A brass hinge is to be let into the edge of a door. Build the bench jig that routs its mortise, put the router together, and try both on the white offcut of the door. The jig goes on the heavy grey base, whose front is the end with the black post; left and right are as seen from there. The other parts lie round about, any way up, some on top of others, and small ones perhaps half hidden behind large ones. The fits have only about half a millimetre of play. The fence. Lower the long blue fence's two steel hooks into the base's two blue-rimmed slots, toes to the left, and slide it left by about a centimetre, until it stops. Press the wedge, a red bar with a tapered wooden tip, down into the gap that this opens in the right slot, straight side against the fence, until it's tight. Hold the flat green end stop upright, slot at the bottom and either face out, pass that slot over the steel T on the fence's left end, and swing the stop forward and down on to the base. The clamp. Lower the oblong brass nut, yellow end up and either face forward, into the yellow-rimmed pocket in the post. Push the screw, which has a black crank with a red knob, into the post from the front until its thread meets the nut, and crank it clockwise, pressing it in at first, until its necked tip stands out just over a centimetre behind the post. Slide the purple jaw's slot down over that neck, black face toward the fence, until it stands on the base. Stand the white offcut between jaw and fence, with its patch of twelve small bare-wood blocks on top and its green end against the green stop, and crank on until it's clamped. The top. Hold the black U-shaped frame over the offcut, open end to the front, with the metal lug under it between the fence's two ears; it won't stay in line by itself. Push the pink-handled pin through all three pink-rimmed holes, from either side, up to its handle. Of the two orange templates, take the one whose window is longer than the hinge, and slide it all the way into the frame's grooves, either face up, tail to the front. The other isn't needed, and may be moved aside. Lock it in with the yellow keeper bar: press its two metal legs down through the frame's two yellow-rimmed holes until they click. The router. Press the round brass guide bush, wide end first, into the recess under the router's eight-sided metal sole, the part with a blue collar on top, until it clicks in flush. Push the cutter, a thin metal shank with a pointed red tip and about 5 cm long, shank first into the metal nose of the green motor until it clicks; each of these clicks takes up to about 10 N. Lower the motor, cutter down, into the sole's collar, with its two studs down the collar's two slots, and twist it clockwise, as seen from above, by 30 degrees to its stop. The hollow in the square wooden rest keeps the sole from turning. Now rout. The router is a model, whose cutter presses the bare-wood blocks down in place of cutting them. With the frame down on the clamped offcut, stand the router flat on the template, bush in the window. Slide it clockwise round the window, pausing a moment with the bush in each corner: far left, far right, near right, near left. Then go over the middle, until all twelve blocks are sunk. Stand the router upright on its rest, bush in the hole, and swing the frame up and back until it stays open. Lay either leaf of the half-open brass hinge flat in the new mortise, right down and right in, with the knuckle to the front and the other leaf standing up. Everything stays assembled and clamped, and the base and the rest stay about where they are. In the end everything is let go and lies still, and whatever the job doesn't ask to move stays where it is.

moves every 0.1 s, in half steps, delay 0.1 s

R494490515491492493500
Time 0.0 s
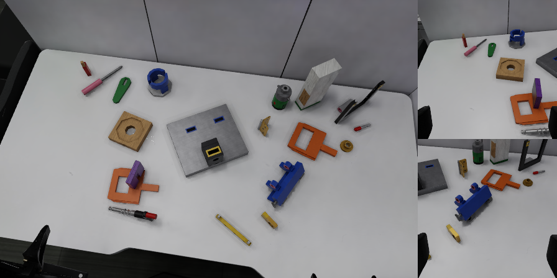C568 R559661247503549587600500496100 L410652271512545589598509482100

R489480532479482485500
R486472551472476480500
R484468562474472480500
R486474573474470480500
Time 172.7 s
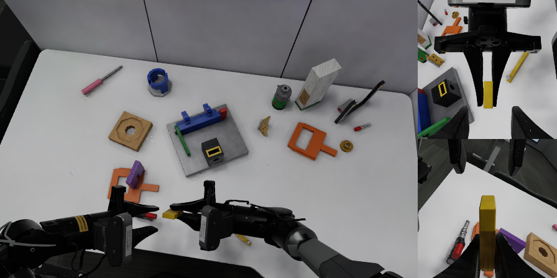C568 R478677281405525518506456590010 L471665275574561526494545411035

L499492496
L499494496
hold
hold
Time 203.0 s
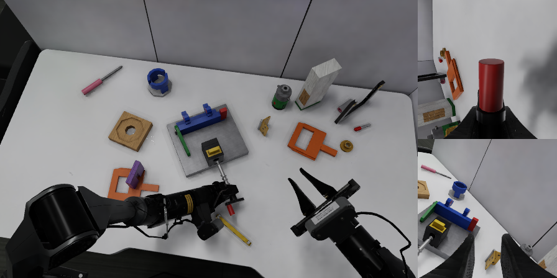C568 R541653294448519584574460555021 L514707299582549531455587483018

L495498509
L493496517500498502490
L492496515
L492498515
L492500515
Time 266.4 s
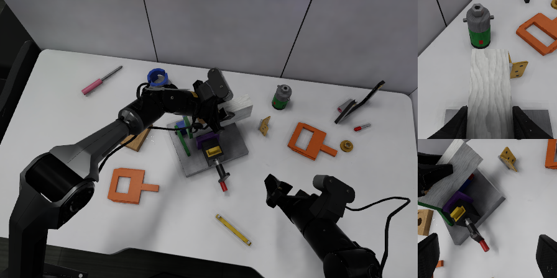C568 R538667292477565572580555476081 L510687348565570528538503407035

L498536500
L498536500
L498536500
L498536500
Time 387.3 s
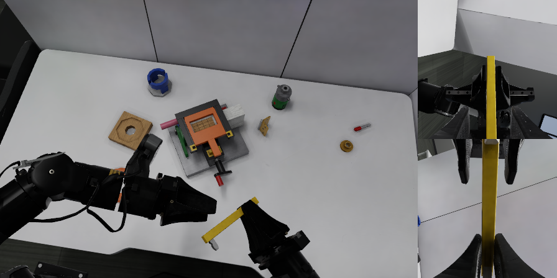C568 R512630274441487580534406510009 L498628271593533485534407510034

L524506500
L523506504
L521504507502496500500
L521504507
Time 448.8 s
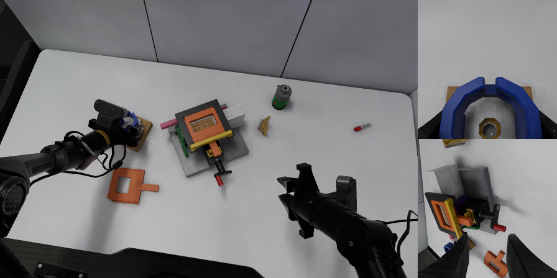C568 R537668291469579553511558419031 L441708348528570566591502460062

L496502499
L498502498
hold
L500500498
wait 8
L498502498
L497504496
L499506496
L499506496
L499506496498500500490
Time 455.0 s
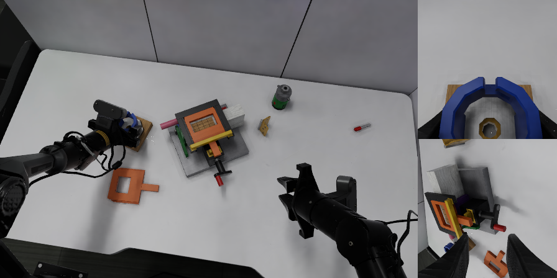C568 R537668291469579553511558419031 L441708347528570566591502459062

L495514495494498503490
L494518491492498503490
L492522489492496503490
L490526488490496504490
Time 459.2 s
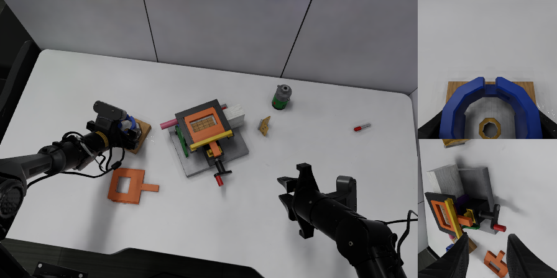C568 R537668291469579553511558419031 L439709345526573563591503459062

L446600408457492521490
L446602408457492523490
L446602408457494523490
L448602409455494522490
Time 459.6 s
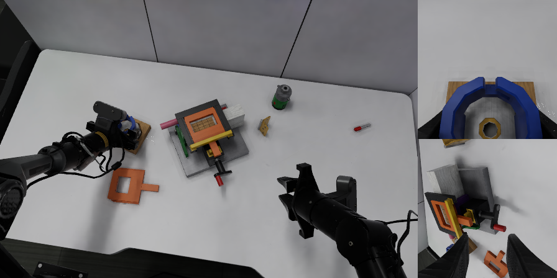C568 R537668291469579553511558419031 L439709345525573563591504459062

L446600410455494520490
L500500500500500500490
hold
L497512492
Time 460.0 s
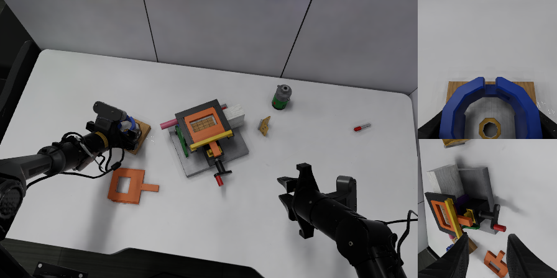C568 R537668291469579553511558419031 L439709345525573563591504459062

L494516489494498501490
L494516489494498501490
L494514489494498501490
L499502496498500500490
L503488504504500497490
L503486504505500495490
L503488504505500493490
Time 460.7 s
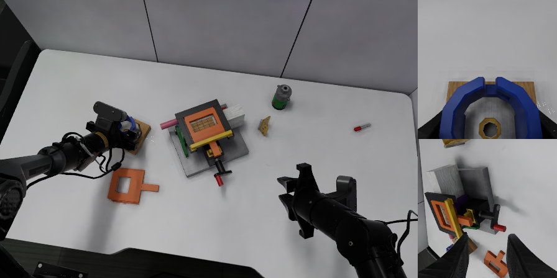C568 R537668291469579553511558419031 L439709345525573563591504459062

L505486505507502491490
L505486505508502487490
L503486508508500488490
L503488508507500491490
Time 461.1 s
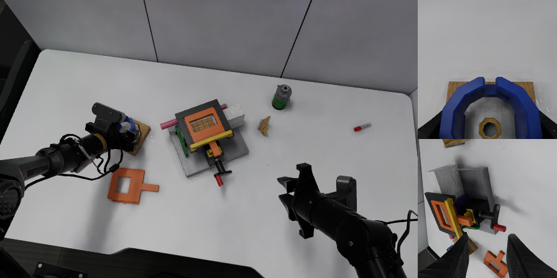C568 R537668291469579553511558419031 L439709344527572563591503458062

L505488507505500493490
L506488509505500493490
L504488510505498493490
L506488509505498495490
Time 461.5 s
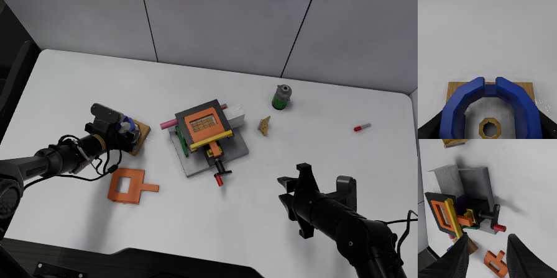C568 R537668291469579553511558419031 L439709344529572564590502457062

L506490509
L505490507
L505492507
L505492507
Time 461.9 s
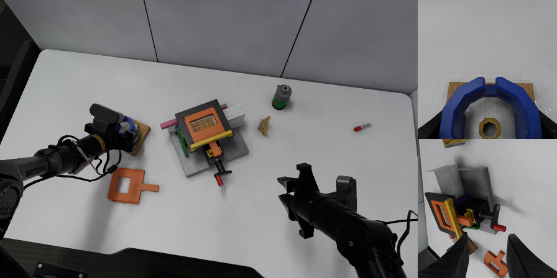C568 R537668291469579553511558419031 L439709344529571564591501458062

L505492507
L503492506
L503494506
L503494506
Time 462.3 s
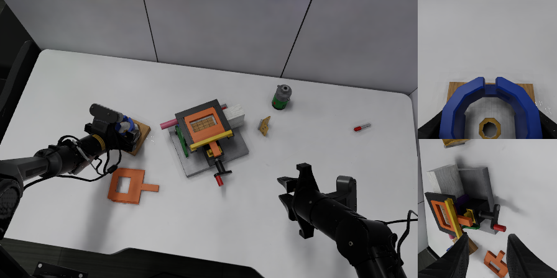C568 R537668291469579553511558419031 L439709344529571564591501459062

L503494506
L503494504
L503494504
L503496504
L501496504
L501496504
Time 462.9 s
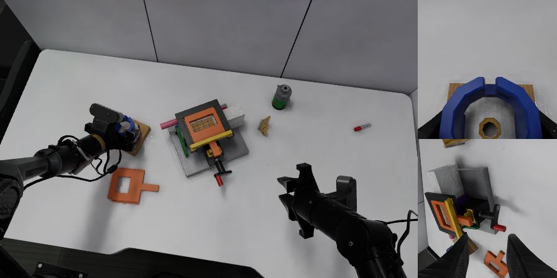C568 R537668291469579553511558419031 L439708344529571565591501458062

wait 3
L502498502500502500490
L504498499
L502500498
hold
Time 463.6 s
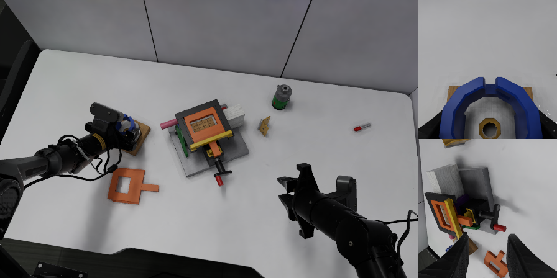C568 R537668291469579553511558419031 L439708345529570565591501458062

L500504498
L500506498
L500506498
L500506498
L500508498
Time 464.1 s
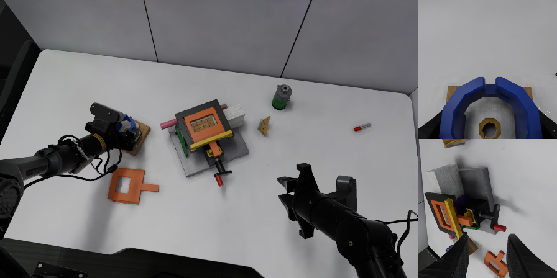C568 R537668291469579553511558419031 L439708345530570565591501457062

L500508498
L499508496
L499510496
L497510496
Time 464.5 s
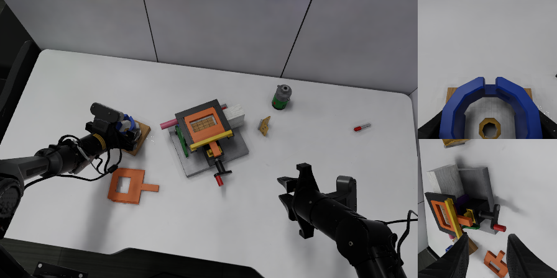C568 R537668291469579553511558419031 L439708345530570565591501458062

L497510494
L500500500500500500490
hold
hold
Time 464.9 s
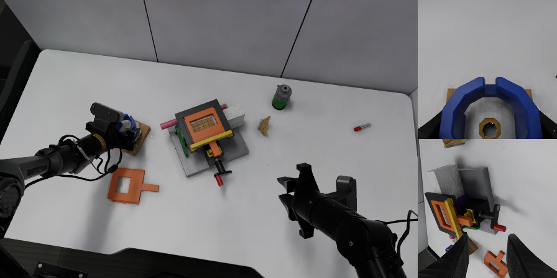C568 R537668291469579553511558419031 L440708345530569566591501458062

hold
L500498500
L500494498498502502490
L500494498
L497496496
L497496494
L497496494
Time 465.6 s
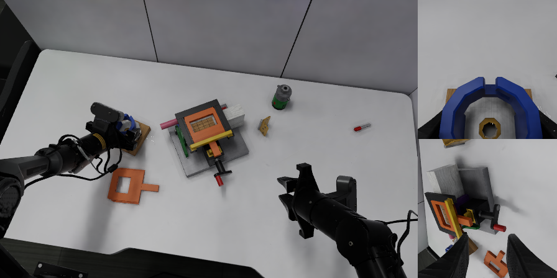C568 R537668291469579553511558419031 L440708345530570565590501457062

L497496494
L497496494
L497496494
L497496494
L497496494
L497496496
hold
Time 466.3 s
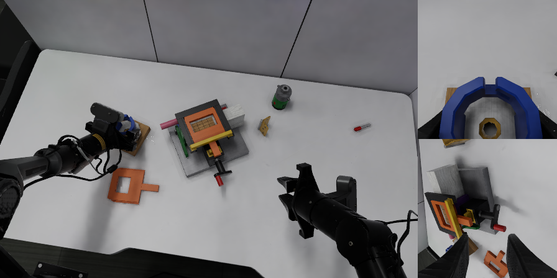C568 R537668291469579553511558419031 L439708345530570565590501456062

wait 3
L500502498
L498504498
L498506498
L500506500
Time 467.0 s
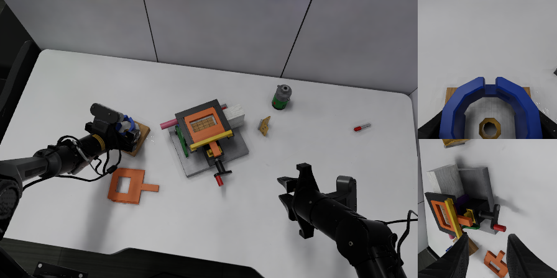C568 R537668291469579553511558419031 L439708344530570565590501456062

L498506500500498500490
L498506500
L498506500
L500504500
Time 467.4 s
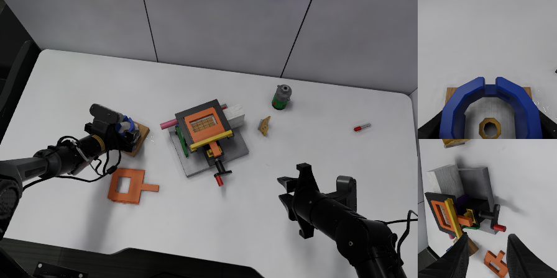C568 R537668291469579553511558419031 L439708344529570565590501457062

L504504499
L506504499
L504504501
L505504503
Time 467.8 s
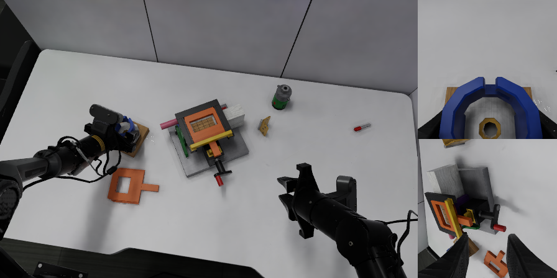C568 R537668291469579553511558419031 L439708344529570565591501458062

L503504504
L501504506
L501504504
L501504504
L503504504
L505506503
L505508503
L503508504
L503506504
L502506502
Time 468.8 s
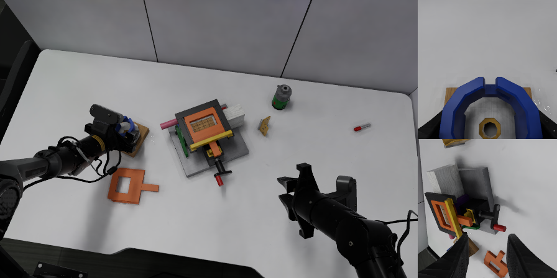C568 R537668291469579553511558419031 L439708344529570565590502457062

L502506502
L500506502
L500500500
hold
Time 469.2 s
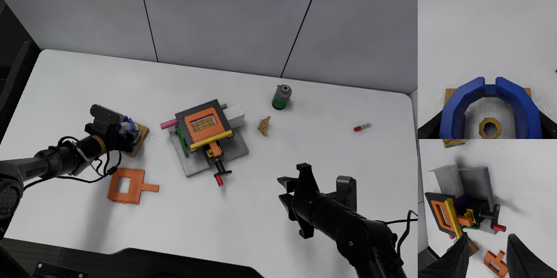C568 R537668291469579553511558419031 L439708344529570565590502457062

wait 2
L500498500
L500494500
L498494498
L497494496
L495494497
L495494497
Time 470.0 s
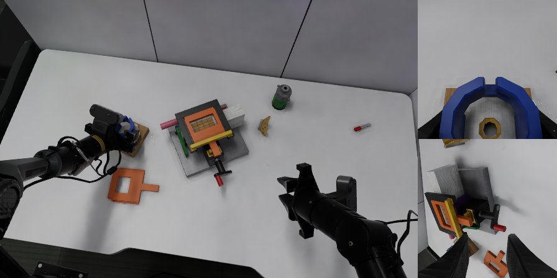C568 R537668291469579553511558419031 L439708344530570565591501457062

L497494496
L497494496
L497494496
L497494496
L497496496
L497496496
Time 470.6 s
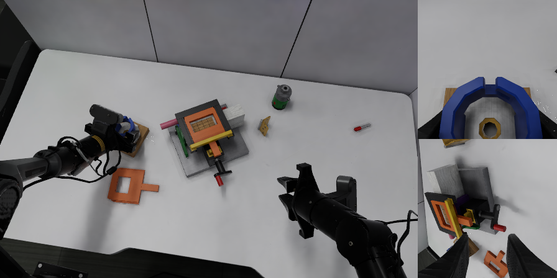C568 R537668291469579553511558419031 L439708344530570565590501457062

L498496498
hold
hold
hold
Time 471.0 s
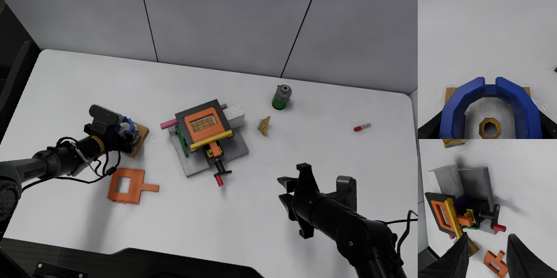C568 R537668291469579553511558419031 L439708343530570565590501457062

hold
L498500498
L497502496
L497504496
L498504498
L500504500
L502504500
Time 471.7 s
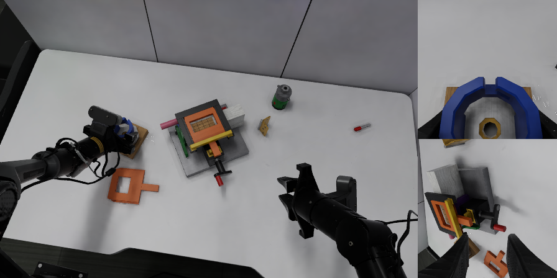C568 R537668291469579553511558419031 L438708343529571564591501458062

L504504501
L504504501
L505504503
L505504505
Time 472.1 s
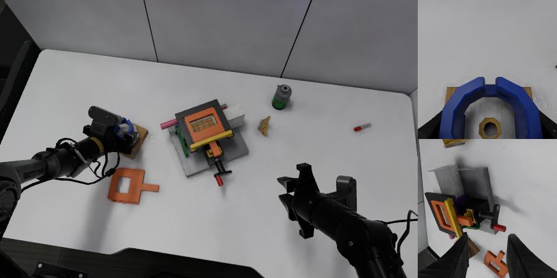C568 R537668291469579553511558419031 L438708343529571565591502458062

L503504504
L501504504
L501504504
L500502502
L502502502
L504504501
L504504501
L505506503
L505508503
L505508503
L504508501
L504508501
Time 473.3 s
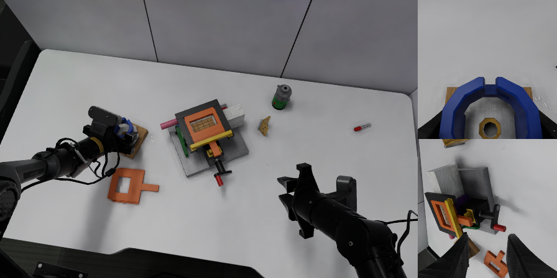C568 R537668291469579553511558419031 L438708343529571565591502458062

L504508501
L504508501
L504508501
L504506501
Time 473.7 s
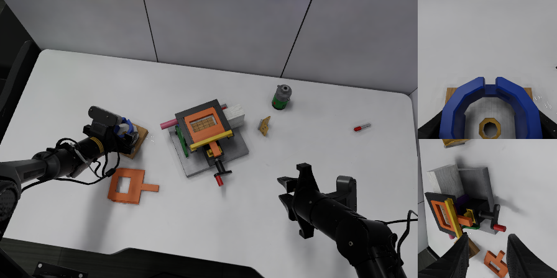C568 R537668291469579553511558419031 L438708343529570565590502457062

L500500500
L500500500
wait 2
L500498500
L500494498
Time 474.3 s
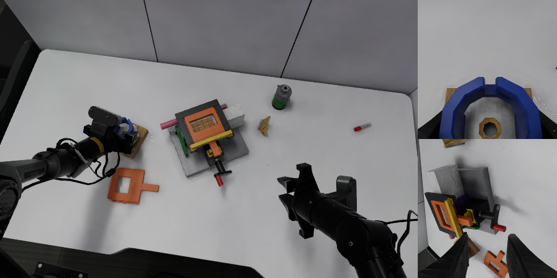C568 R537668291469579553511558419031 L438709343529570565591502458062

L500494498
L497494496
L497494494
L497494494
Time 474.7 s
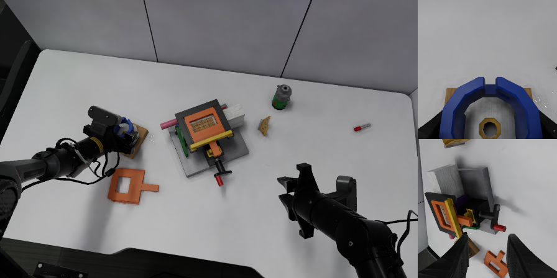C568 R537668291469579553511558419031 L438708343530570565590501457062

L497494494
L497496494
L497496494
L497496494
L497496496
L498496498
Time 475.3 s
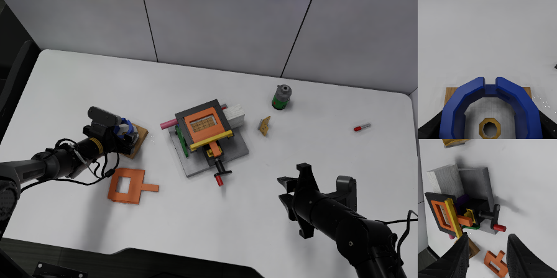C568 R537668291469579553511558419031 L438708342530570565590501457062

hold
hold
hold
hold
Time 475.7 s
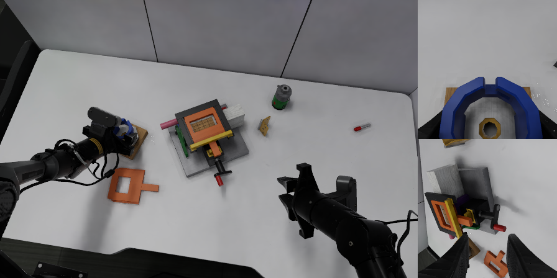C568 R537668291469579553511558419031 L438708342530570565590501457062

hold
L498498500
L497498496500498500490
L497500496
L499504496
L500506498
L502508500
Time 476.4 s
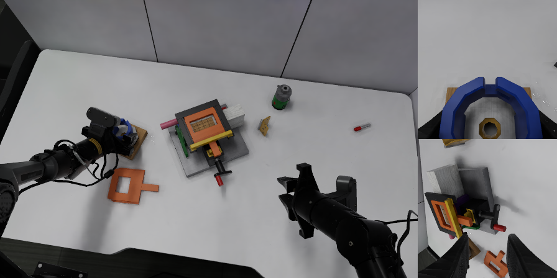C568 R537668291469579553511558419031 L437708342529570565591501458062

L502506502
L502506502
L500506500
L500506500
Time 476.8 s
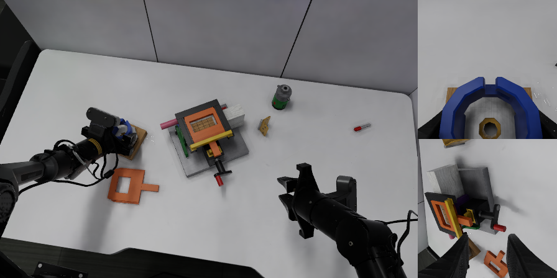C568 R537668291469579553511558419031 L437708342529570565591501458062

L502504498
L502504498
L504506497
L506504497
L506504499
L504504501
L502506502
L502508502
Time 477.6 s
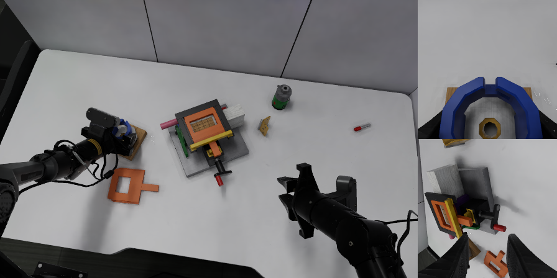C568 R537668291469579553511558419031 L437708341529571565591501458062

L504508501
L504508501
L504508501
L504508501
L504508501
L504506501
L504506499
L500500500
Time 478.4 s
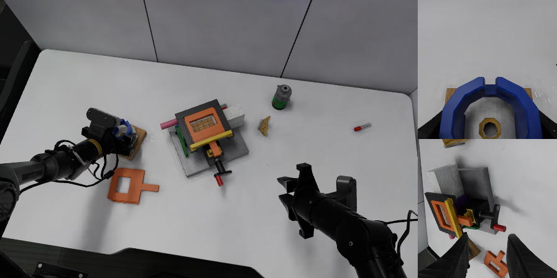C568 R537668291469579553511558419031 L437708342529570565591502458062

hold
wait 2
L502498498
L502496498
L499494496
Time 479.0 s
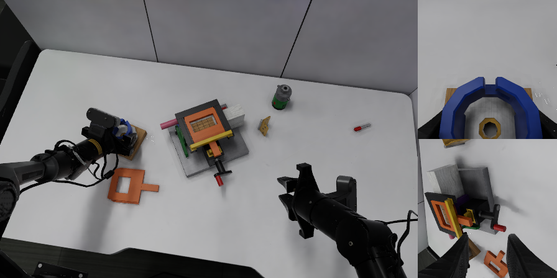C568 R537668291469579553511558419031 L437708342529570565591501458062

L497494496
L495494495
L495494495
L497496494
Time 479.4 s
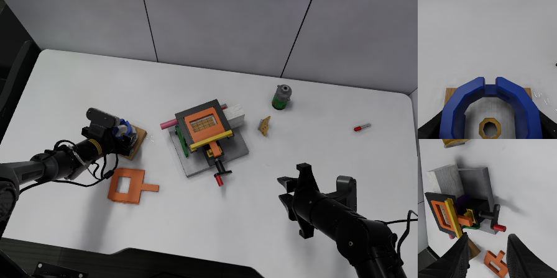C568 R537668291469579553511558419031 L437708342529570565591501458062

L497496494
L497496494
L497496494
L498496498
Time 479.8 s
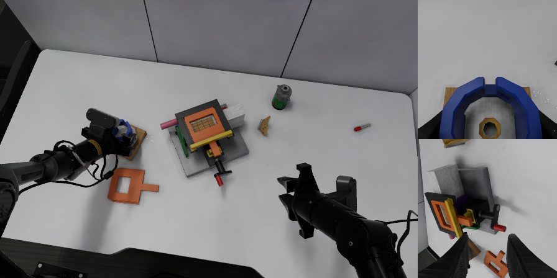C568 R537668291469579553511558419031 L437708341529570565591501458062

hold
hold
hold
hold
